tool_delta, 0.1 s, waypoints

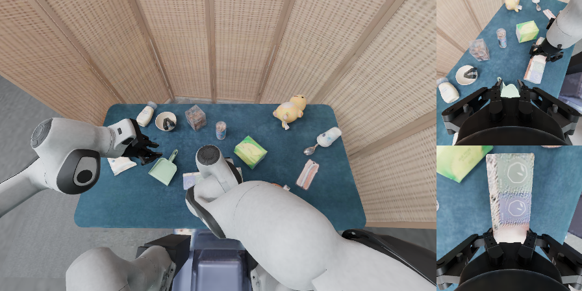R -33 789 163, 0 100 -1, 9 -1 -100, 64. L -250 607 237, 42 88 22, 46 0 -89, 35. Camera 869, -1 92 39, 100 1 0

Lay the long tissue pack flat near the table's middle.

R495493534501500506460 L500500499500500500501
